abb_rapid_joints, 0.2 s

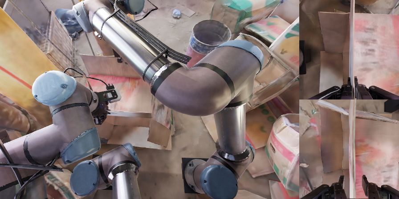R joints -47 -127 -50 -104 105 -45, 554 179 445, -31 8 -95, -95 4 32, 40. L joints -64 -42 -134 -86 85 119, 260 204 425, 17 -2 -98, 98 -4 17, 5. Camera 82 0 945, 42 3 -91, 3 -100 -1
T_ROB_R: MoveAbsJ [-47.3,-127.2,-49.9,-103.9,105.3,-45.1], vmax, fine, tool0;
T_ROB_R: g_MoveTo 40.1;
T_ROB_L: MoveAbsJ [-63.7,-41.6,-133.8,-85.5,84.9,118.9], vmax, fine, tool0;
T_ROB_L: g_MoveTo 5.5;

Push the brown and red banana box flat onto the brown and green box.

T_ROB_R: MoveAbsJ [-48.7,-125.9,-49.6,-105.5,105.0,-46.4], vmax, fine, tool0;
T_ROB_R: g_MoveTo 39.6;
T_ROB_L: g_MoveTo 0.0;
